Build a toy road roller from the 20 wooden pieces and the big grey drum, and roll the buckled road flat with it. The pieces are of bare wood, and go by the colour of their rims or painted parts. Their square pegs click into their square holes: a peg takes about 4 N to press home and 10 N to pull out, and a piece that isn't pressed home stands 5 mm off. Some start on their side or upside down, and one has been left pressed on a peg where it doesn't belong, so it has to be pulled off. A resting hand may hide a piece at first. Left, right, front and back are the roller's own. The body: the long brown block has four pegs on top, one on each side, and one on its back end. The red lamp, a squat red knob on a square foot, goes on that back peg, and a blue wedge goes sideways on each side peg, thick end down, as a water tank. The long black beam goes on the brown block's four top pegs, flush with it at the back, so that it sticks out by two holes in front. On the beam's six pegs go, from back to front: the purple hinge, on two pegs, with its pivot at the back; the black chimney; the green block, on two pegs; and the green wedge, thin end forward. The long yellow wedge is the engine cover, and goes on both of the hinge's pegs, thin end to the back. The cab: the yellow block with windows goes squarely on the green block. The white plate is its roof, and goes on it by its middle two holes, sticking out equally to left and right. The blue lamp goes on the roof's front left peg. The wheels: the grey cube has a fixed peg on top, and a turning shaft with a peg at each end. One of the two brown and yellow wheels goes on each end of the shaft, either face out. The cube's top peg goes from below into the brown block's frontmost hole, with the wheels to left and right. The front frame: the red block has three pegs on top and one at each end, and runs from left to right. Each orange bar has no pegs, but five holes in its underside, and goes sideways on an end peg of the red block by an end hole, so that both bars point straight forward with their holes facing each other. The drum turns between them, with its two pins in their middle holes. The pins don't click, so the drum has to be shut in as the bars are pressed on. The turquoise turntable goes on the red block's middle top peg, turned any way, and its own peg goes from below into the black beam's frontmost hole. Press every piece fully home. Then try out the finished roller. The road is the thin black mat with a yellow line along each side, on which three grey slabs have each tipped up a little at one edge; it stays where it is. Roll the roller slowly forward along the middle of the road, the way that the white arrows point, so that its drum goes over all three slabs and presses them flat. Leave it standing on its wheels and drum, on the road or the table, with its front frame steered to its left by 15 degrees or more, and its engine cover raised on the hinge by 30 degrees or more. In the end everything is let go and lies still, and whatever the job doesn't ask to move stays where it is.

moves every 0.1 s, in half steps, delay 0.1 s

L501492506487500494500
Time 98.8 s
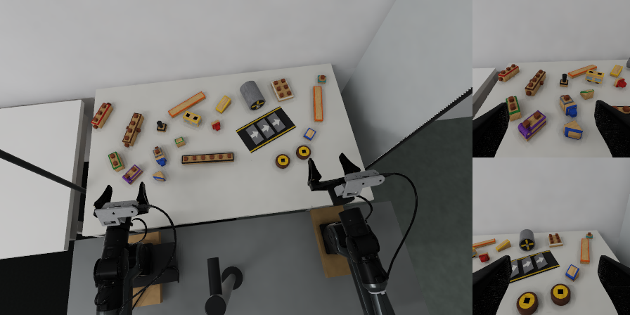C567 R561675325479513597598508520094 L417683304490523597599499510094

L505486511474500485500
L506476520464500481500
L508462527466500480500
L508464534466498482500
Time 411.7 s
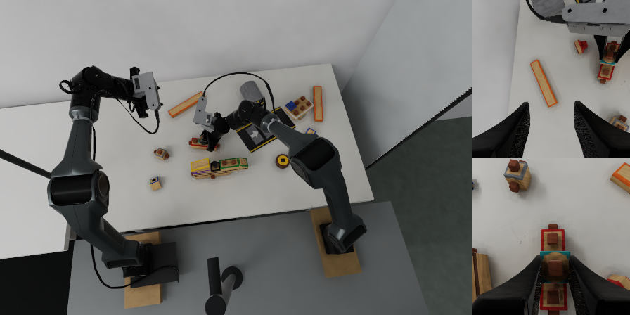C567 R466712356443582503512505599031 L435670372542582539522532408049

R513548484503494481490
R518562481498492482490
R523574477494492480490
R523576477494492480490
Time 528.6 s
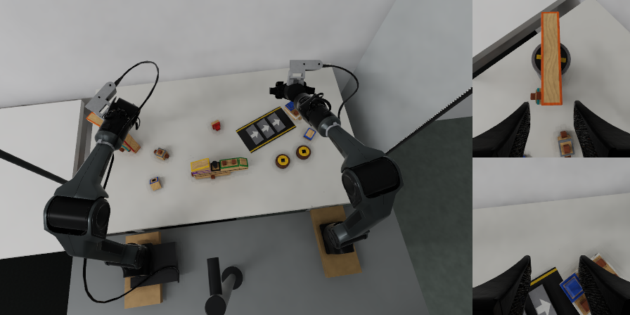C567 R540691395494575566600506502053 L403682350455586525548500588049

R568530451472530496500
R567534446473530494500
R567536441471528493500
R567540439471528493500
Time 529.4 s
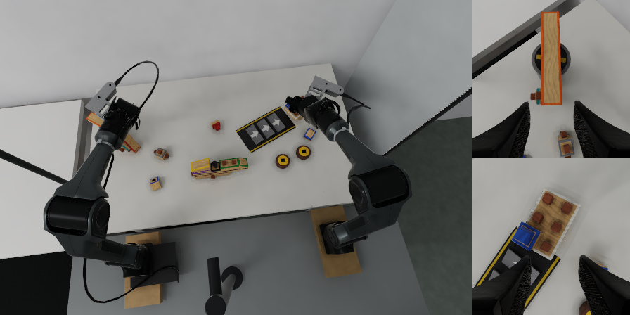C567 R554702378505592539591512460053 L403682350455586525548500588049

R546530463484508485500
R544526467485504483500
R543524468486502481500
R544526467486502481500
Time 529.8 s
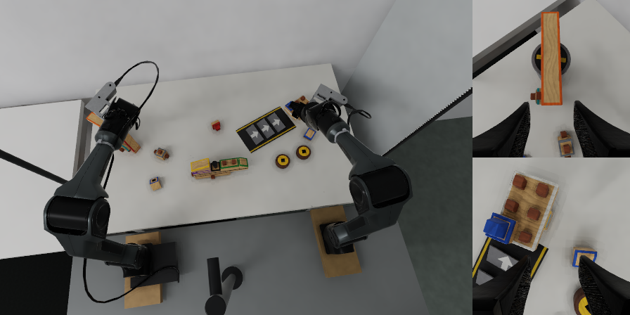C567 R557706373506595531586511450053 L403682350455586525548500588049

R544526467486502481500
R543524471486500481500
R542522473486498481500
R542520473486498481500
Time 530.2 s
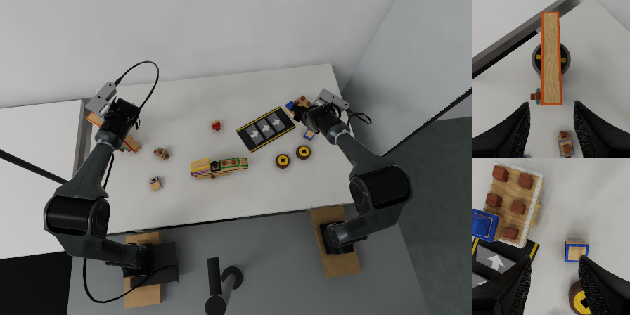C567 R559708370507596527582510444053 L403682350455586525548500588049

R541522470486498481500
R540520472486498481500
R537518477489496481500
R537514481490492479500
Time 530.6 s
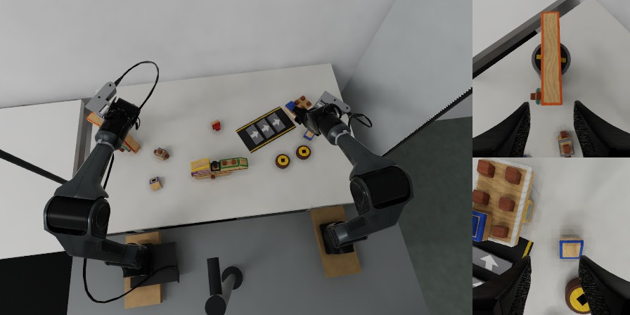C567 R560709368507597525581509442053 L403682350455586525548500588049

R535512483490492479500
R534512484490490479500
R534512484490490479500
R532510488493490481500
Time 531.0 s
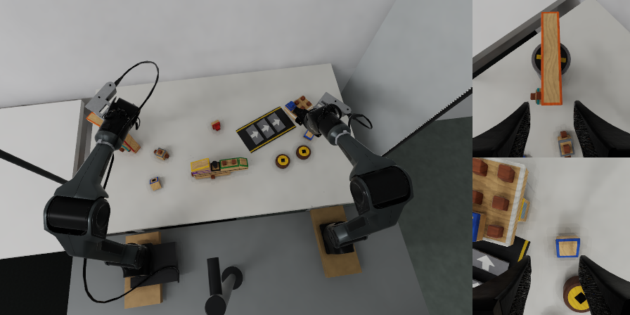C567 R561710366509597523580507441053 L403682350455586525548500588049

R526506493495490485500
R518504498498494489500
R510502499499496494500
R504502501
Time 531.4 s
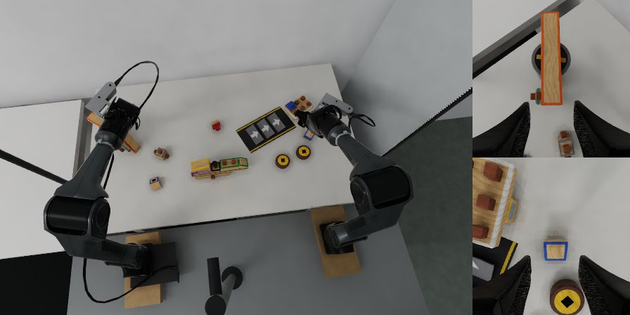C567 R564710366513597522583501444053 L403682350455586525548500588049

hold
hold
hold
R501524503
R501540506
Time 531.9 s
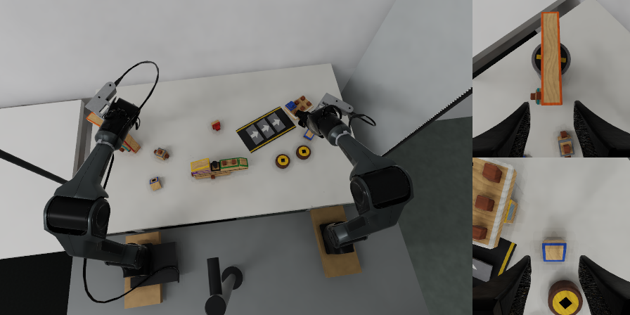C567 R564711365514597521583500444053 L403682350455586525548500588049

R502544508500500500500
R498540513
R498532513
R498528513
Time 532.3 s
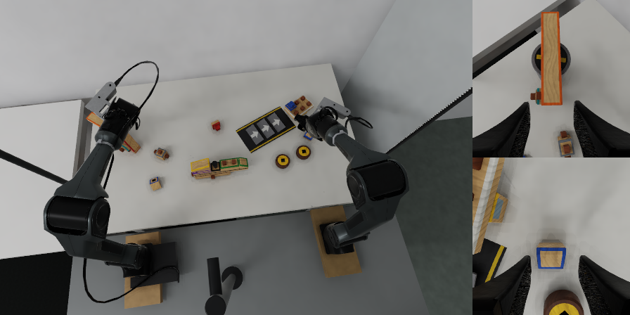C567 R565717365515597520584498445053 L403682350455586525548500588049

R499524512
R498516511
R496514509
R496514509
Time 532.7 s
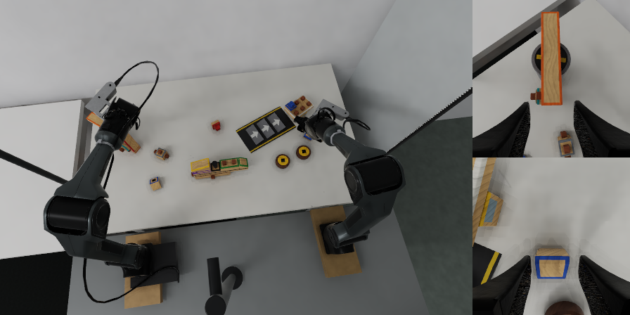C567 R566721366515597520584498445053 L403682350455586525548500588049

R497518508
R497514508
R497508508
R497504508
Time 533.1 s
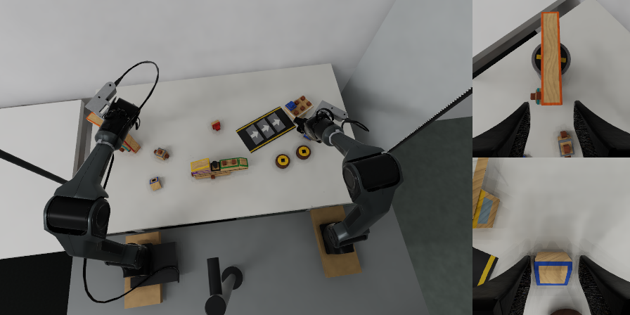C567 R566724367515597520584498445053 L403682350455586525548500588049

R497502505
R497502505
R497502505
R497500505
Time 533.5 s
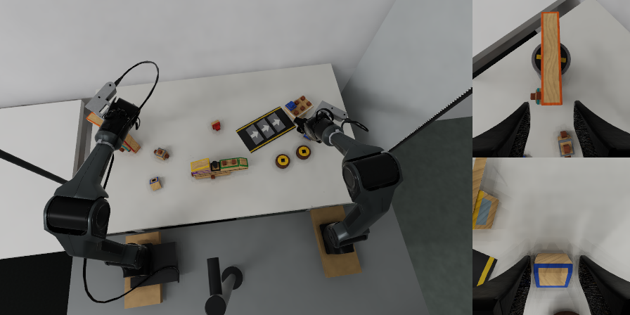C567 R566724367515597520584498445053 L403682350455586525548500588049

R497500505502502501460
R496500502502502501460
R497500501500500500462
R497498501500500500470
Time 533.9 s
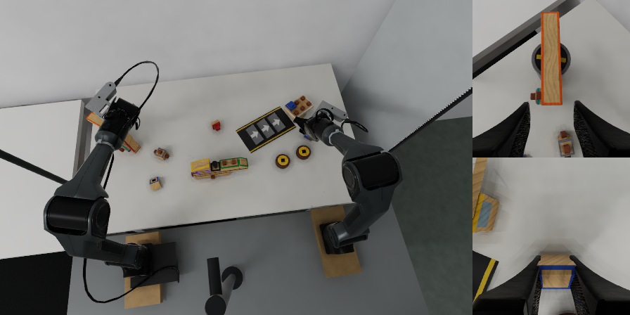C567 R566724367515597521583499444031 L403682350455586525548500588049

R497498501500498500470
R497498501500498500470
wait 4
R490464501500496500490
R481428500
R456426495500490500490
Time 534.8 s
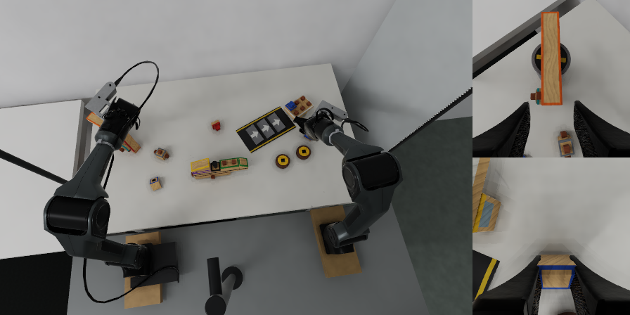C567 R565722368515597521583499445031 L403682350455586525548500588049

R431438488500488500490
R417458484499484502490
R442474486499490502490
R443478484499492502490
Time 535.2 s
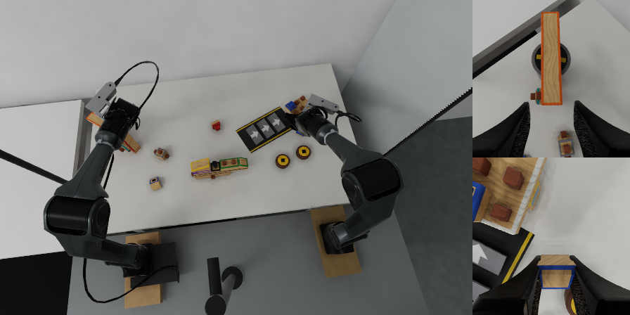C567 R554714367513597522588499453031 L403682350455586525548500588049

R437478483502490501490
R422476480502488501490
R442480486502492501490
R443482489502492501490
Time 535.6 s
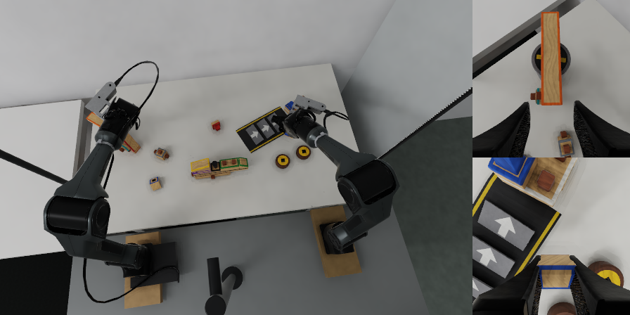C567 R542712364511597524592499461031 L403682350455586525548500588049

R436484489500492500490
R422486487500490500490
R443492489498492499490
R443498491498494499490
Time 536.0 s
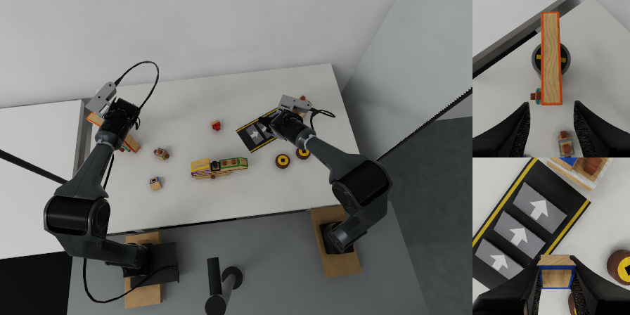C567 R532710363509596525594500467031 L403682350455586525548500588049

R438500493498494499490
R423500493499492502490
R443498491499494502490
R443498491500494500490
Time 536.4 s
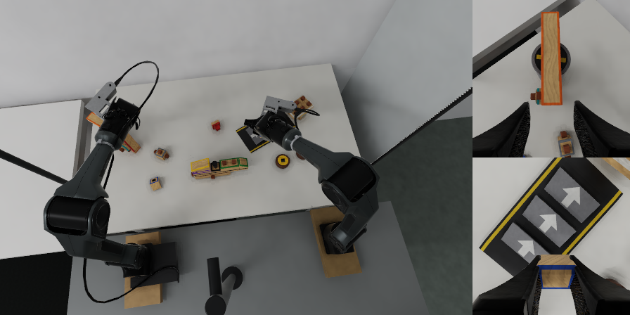C567 R519711362507596526597500474031 L403682350455586525548500588049

R438500493498494499490
R423502493500492500490
R444500494500494500490
R444500490500494500490
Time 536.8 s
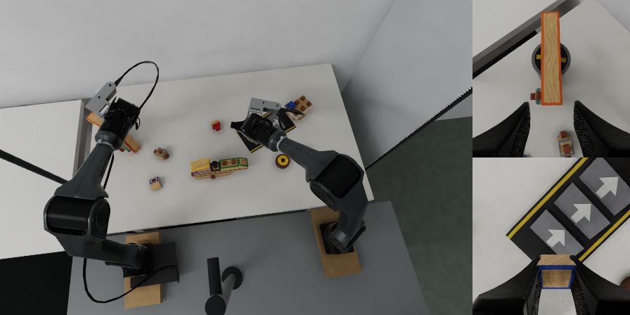C567 R509712361506596526598499479031 L403682350455586525548500588049

R439502486500494500490
R426504485500492500490
R447498486
R451504484500496500490
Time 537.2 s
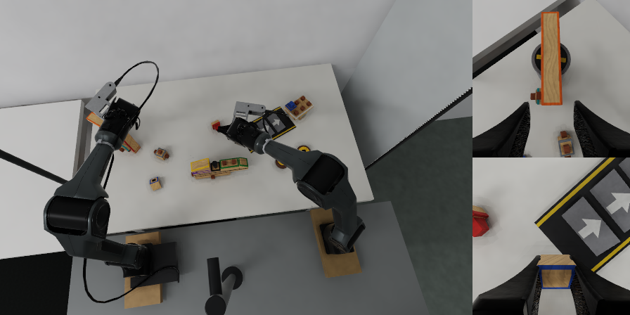C567 R498715359505597526599499485031 L403682350455586525548500588049

R455506485500498500490
R455508485502496501490
R459504485
R469498489501498503490
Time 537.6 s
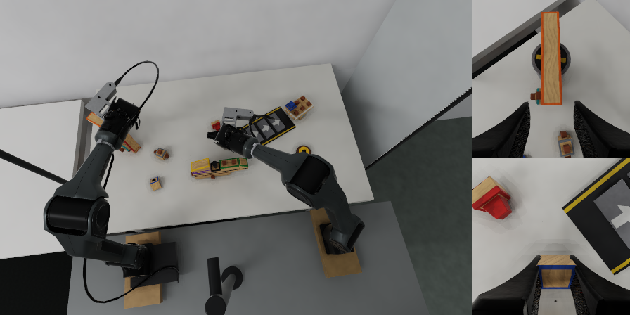C567 R490719356505597525599498489031 L403682350455586525548500588049

R482498498
R493498503
R498500503
R497500505
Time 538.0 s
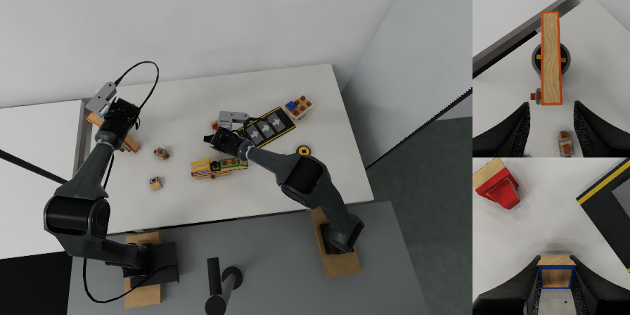C567 R487722355505597524599498490031 L403682350455586525548500588049

R498500503
R499502502
R502502501
hold
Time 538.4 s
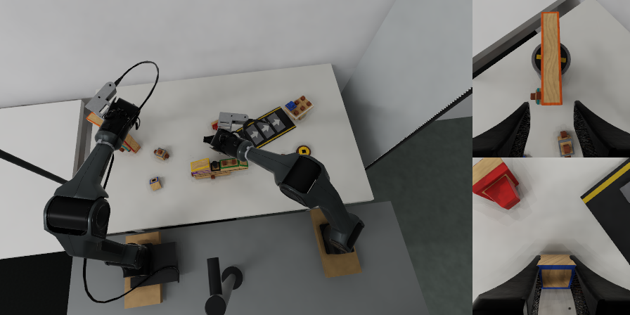C567 R486724355504597524599499489031 L403682350455586525548500588049

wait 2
R502496501
hold
R502496501
R502496501
R502496501
R502500501 L513520484491512496500
R501502503500500500490 L526540467482524491500
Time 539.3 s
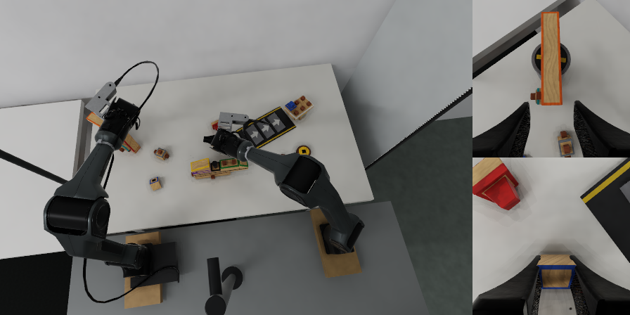C567 R486724355504597525599499489031 L403682349455586525549500587049

L537556450476534486500
L544562448475538483500
L545562446478538483500
L546562444479536481500
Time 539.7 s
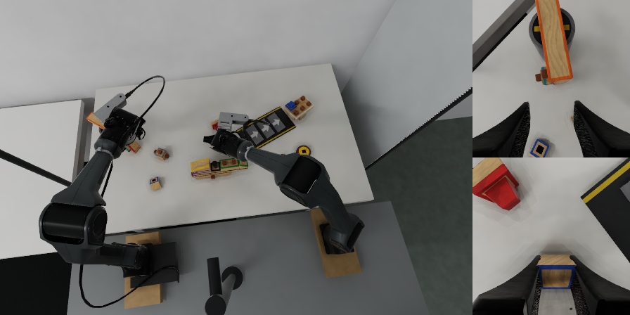C567 R486724355503597525599499488031 L408689342465591520563507578049

L535546461486526486500
R502500501500500500519 L536546459487526484500
R502500501500500500519 L539550452487528484500
R502502501500500500516 L535544458488522485500
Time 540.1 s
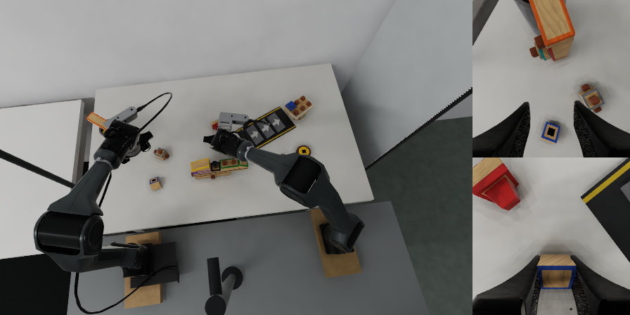C567 R486724355503597525599499488040 L413696334474595517575508565049

R501476496 L537546455487522484500
R503456492 L540546454488522482500
R502446489 L539546452488522482500
R502438489 L536542457489520483500
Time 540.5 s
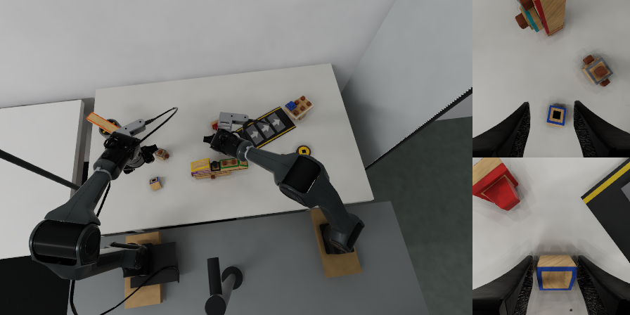C567 R487724355505597524599498489049 L418702325484598513585507553049

R498436489 L531536463493516486500
R497438491 L530532469494512487500
R497444491 L527530474494508487500
R499450490 L524526478495506489500
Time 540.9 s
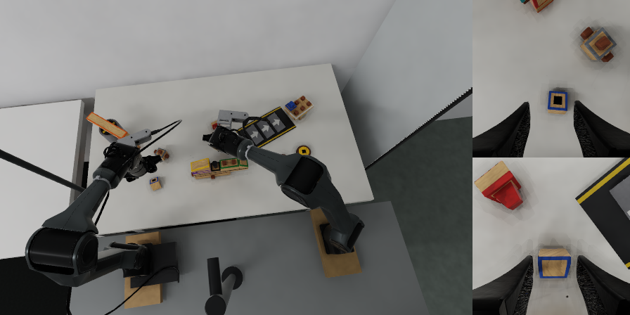C567 R486719354505597524599498488049 L420705321489599512589504545049

R499452490 L522524481495504489500
R498454492 L522524481495504489500
R498452492 L522524481493504488500
R498452492 L522526481493504488500
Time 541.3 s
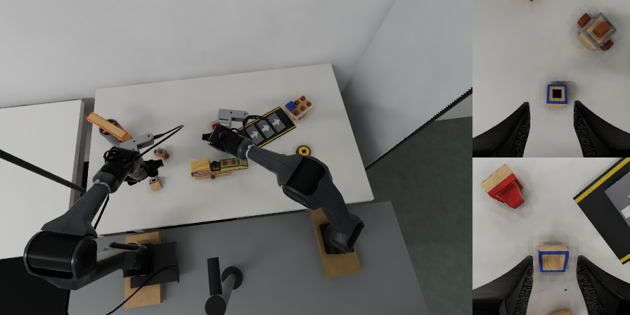C567 R486717354505597524599498488049 L422706318491599512591503541049

R498458492 L519522486494502491500
R499462494 L514518490496498492500
R499466494 L512516493497496493500
R499466494 L513516494497496493500
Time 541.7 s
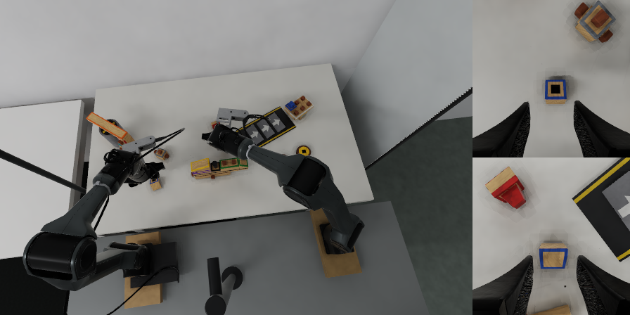C567 R486716354505597524599498488049 L423707317493599511592502539049

R499466494 L513516494496496492500
R499466494 L513516494496496492500
R498472496 L511514495496496495500
R499484497 L506512494
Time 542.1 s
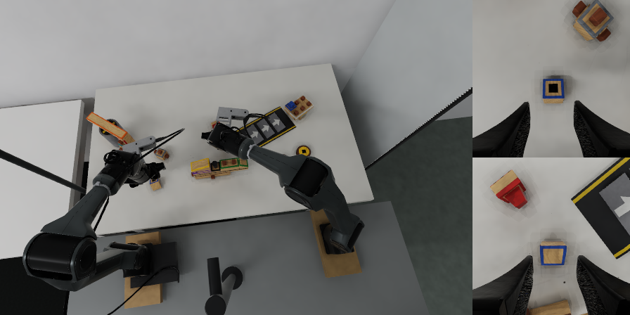C567 R486713353504597524599499488049 L424708317495599511592500539049

R501494498 L502510497
L501506498
L503502499
hold
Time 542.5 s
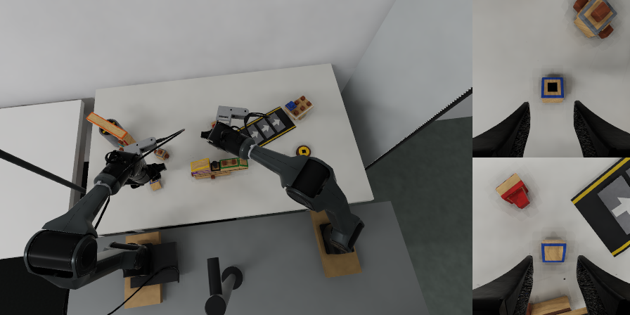C567 R486711353504597524599499489049 L424709316495599510592500540049

hold
hold
hold
L498522499500504500500
L499540502
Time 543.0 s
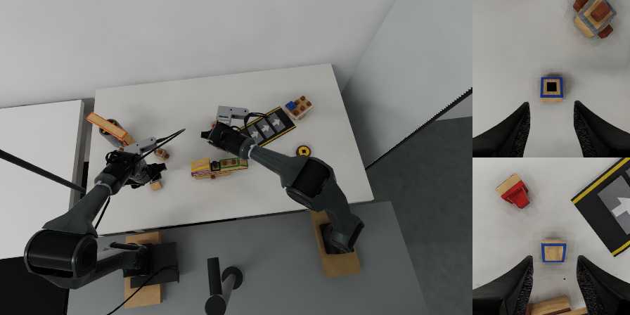C567 R486711353504597524599499489049 L424709316496599510591500541049

L499544502
L497540505
L497532505
L495528504
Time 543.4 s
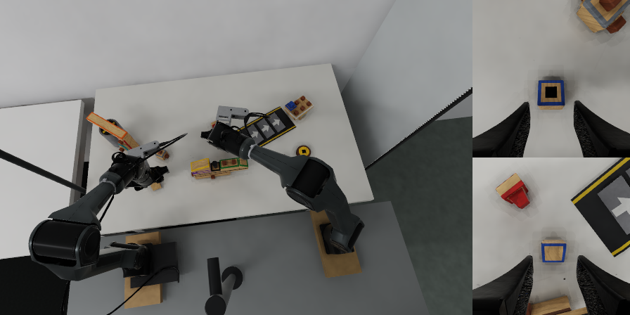C567 R486711353504597524599499489049 L425716316496600509592500540049

L493522503
L493516503
L492514504
L492514504
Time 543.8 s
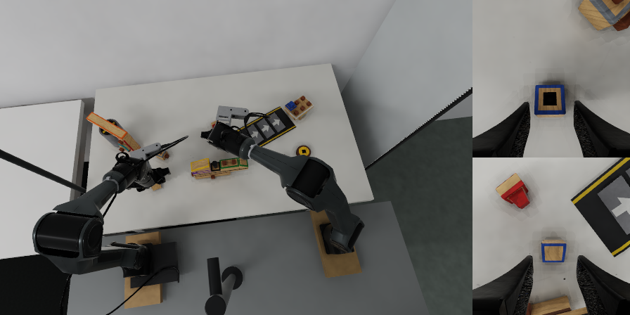C567 R486711353504597524599499489049 L425720316497599509592499539049

L493516503
L493512500
L494508501
L493506503
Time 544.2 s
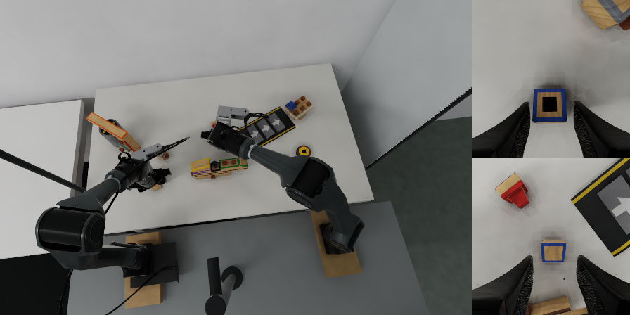C567 R486711353504597524599499489049 L425722317497599509592499539049

L493502503
L493500500
L493500500
L493500500
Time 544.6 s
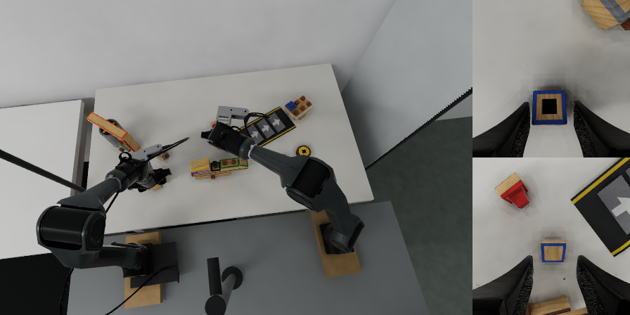C567 R486711353504597524599499489049 L425723317497599509592499539049

L494498501502500501460
L494498501500500500460
L497498501500500500466
L497498501500500500471
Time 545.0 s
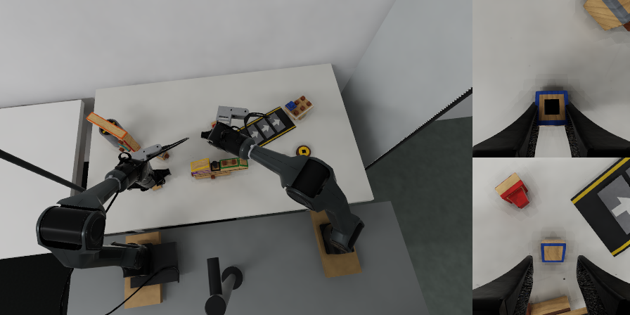C567 R486711353504597524599499489049 L424723317496599510592500539030

L500498500500502500471
L500498500500502500471
hold
hold
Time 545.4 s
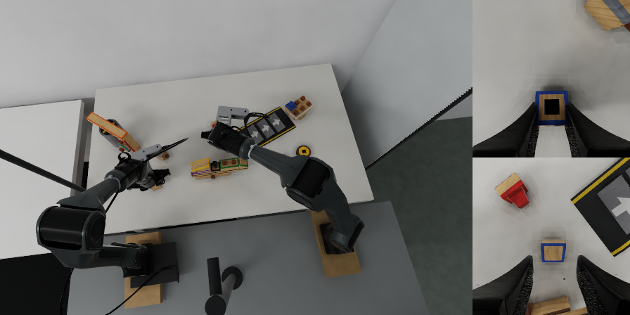C567 R486711353504597524599499489049 L424723317496599510592500538030

hold
hold
R516504513489498505500 L502470504501496498490
R534508525477496509500 L504440508501492496490
R538508530476494511500 L503432509501492496490
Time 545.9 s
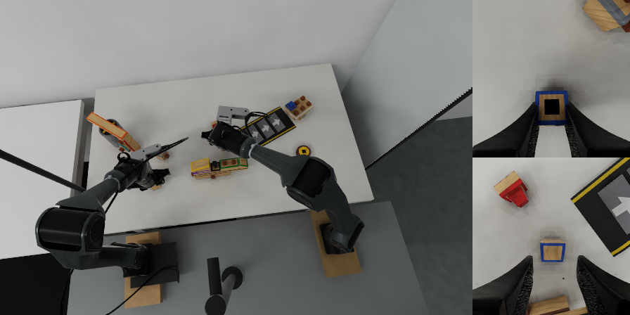C567 R488712354502598519600500490049 L424719317496599510592499539030

R542502538473492518500 L510438518502482487490
R544496539471490526500 L515448529502472479490
R542484545472488535500 L518454541502464472490
R542476549475488541500 L522458546503462471490
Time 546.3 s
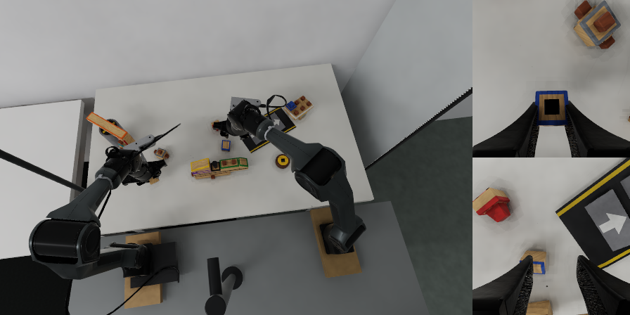C567 R496712361490599504599510493049 L425710321504599511586491551030

R531464547485486545500 L525462550502462468490
R522454543490484548500 L528466552502462465490
R504446534496482550500 L534464558504464462490
R493438529501480553500 L539462561505466460490
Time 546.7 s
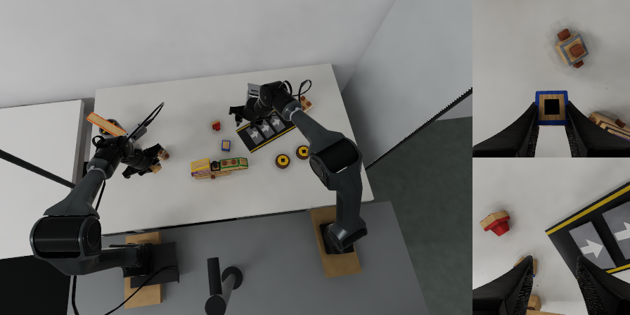C567 R503708369472596497596528499049 L428705328516598514573479565030

R478432522506480552500 L547458567504468457490
R470426516509478552500 L552454570506470454490
R470442509505486539500 L539464550505480467490
R463438505508486539500 L542460552506482466490
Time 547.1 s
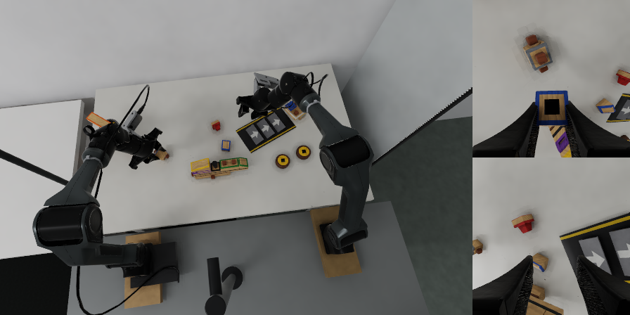C567 R503699374450587497586550513049 L434699339534592521554463575030

R459428504512484544500 L549452561506482461490
R450416503517480550500 L557440574509478453490
R447408501519478551500 L561432578511478450490
R445406497521478552500 L562426580514480447490
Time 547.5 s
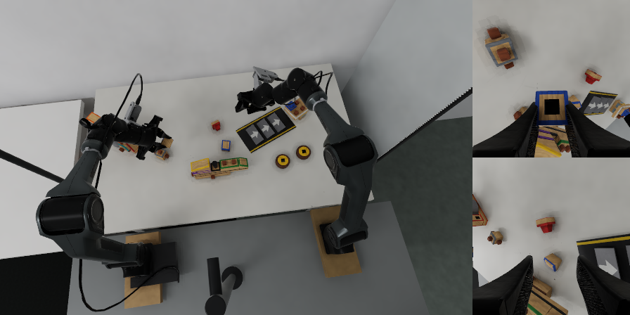C567 R500693375439579498577559525049 L439694348545585527541453578030

R443404496522480550500 L561420581514482447490
R446398495524482551500 L558412579515482445490
R450394496524482551500 L555404580516484443490
R455394499524486551500 L551398575516484443490
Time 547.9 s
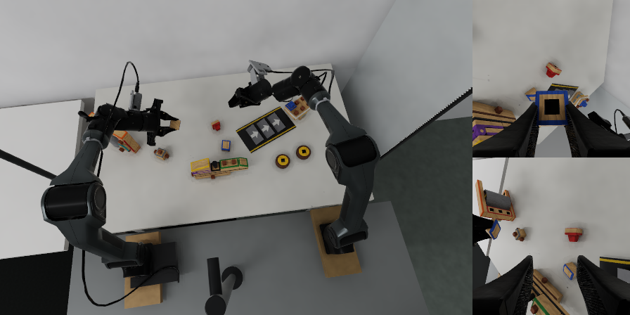C567 R493682375425566499559567545049 L447685362562568538518440578030

R460394502523488549500 L546394571517486444490
R465394503523490549500 L544396560517490449490
R469394503521492548500 L542398552516492453490
R472392506523494549500 L541396546515494455490
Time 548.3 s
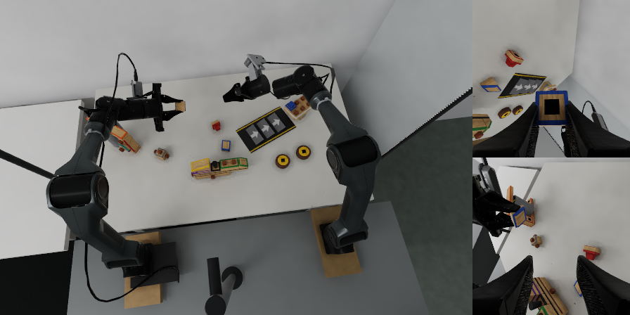C567 R489673375416554502544567559049 L452677372572552547498434576030

R474390507523496549500 L542394542515496455490
R463400509522496546500 L551392536516500453490
R453412510517498543500 L562390526516502453490
R460428507508500534500 L554404512515504462490
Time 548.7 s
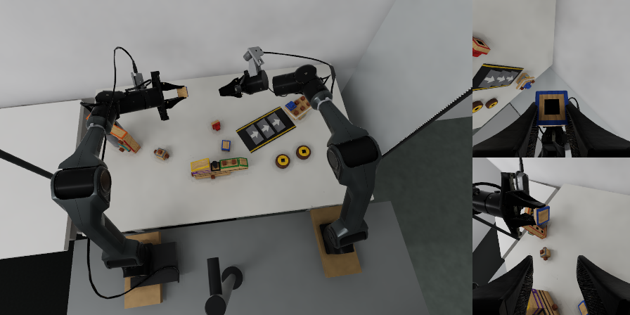C567 R486665376410542506533562571049 L455670380577538552485433572030

R470442506500500529500 L558416495513510473490
R479452503495500526500 L560428485512512479490
R487454506493502524500 L562432479510514481490
R488454507493502524500 L560434478508512481490
